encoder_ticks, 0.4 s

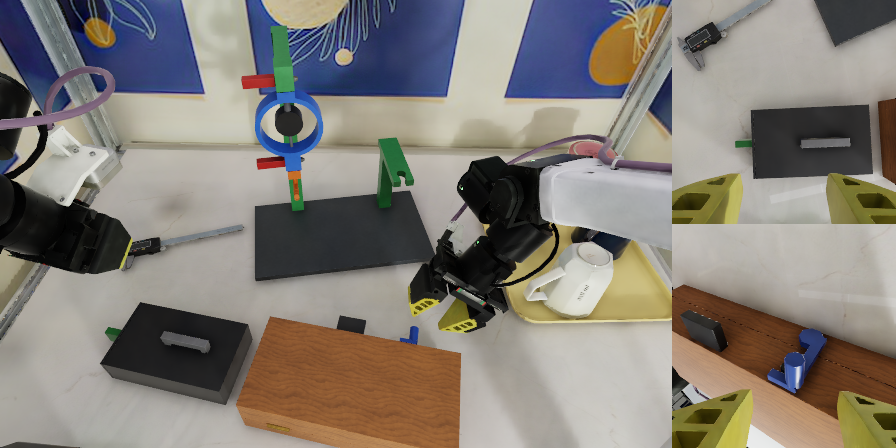R joints 20 96 66 -58 -33 28, 245 -116 94, -18 52 -84, -16 -85 -50, 41. L joints -2 59 71 -74 5 10, 225 283 242, 45 -10 -89, -22 -97 0, 42. Camera -81 -9 606, 70 4 -71, 5 -100 -1
2281,3145,2795,1394,1670,2361,41,2023,2717,2856,1206,2105,2160,42

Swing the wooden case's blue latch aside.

2295,3157,2769,1457,1670,2385,42,2023,2717,2856,1206,2105,2160,42
